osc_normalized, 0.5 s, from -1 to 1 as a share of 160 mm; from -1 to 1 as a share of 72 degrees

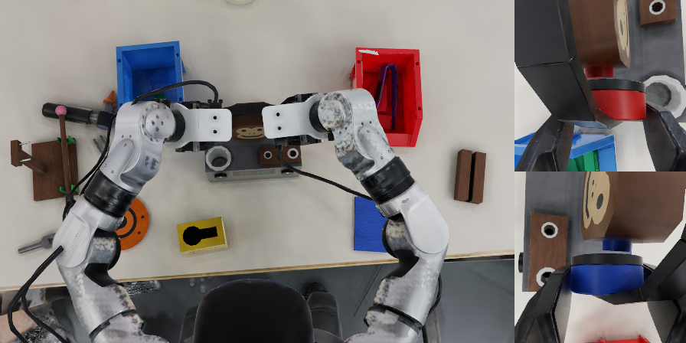R 382 -57 137, 24 45 -86, 94 11 32, 46. L 377 67 137, 27 -48 -83, -95 2 -32, 46. Camera 89 -1 922, 26 0 -97, -2 -100 0

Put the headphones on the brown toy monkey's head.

[0.042, 0.000, -0.033, 0.000, 0.000, 0.000, 0.26, 0.041, 0.008, -0.034, 0.000, 0.000, 0.000, 0.25]
